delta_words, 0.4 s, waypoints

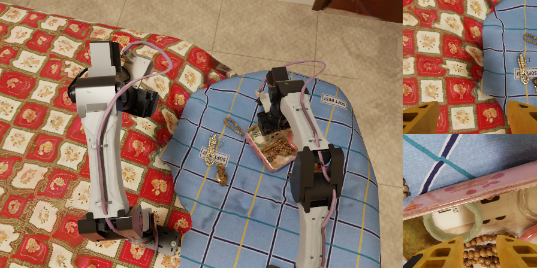R 222 1009 441, 0 100 0, 95 0 32, 29. L -153 747 411, 17 88 45, 94 -1 -34, 58. Camera 1070, 0 92 39, 100 0 0

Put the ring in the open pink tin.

R left 103 up 31 near 21 ccw 44 tipright 1 open 10 L right 0 tipaway 0 close 1
